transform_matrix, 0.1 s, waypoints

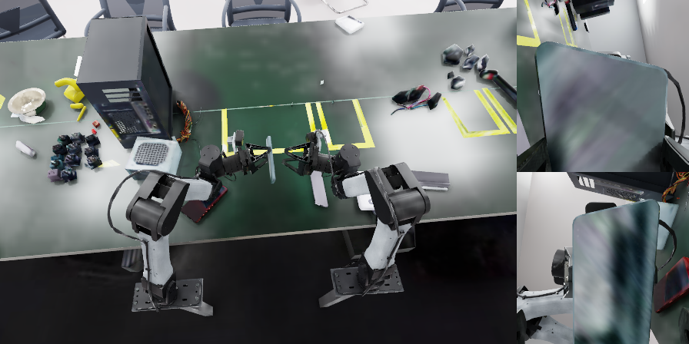R 358 -90 196, 26 96 6, 23 0 -97, 97. L 377 -24 189, 24 -97 3, -21 -2 98, 69. Camera -127 23 946, 50 -2 -86, -7 -100 -2
right matrix: 0.937 0.234 0.258 0.358 -0.264 -0.005 0.964 -0.090 0.227 -0.972 0.057 0.196; gripper: 0.097
left matrix: 0.948 -0.207 0.240 0.377 0.241 -0.020 -0.970 -0.024 0.206 0.978 0.031 0.189; gripper: 0.069

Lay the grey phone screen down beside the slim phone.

right matrix: 0.937 0.236 0.259 0.358 -0.266 -0.004 0.964 -0.090 0.228 -0.972 0.058 0.196; gripper: 0.098
left matrix: 0.945 -0.228 0.234 0.378 0.236 -0.018 -0.972 -0.024 0.226 0.974 0.037 0.195; gripper: 0.028
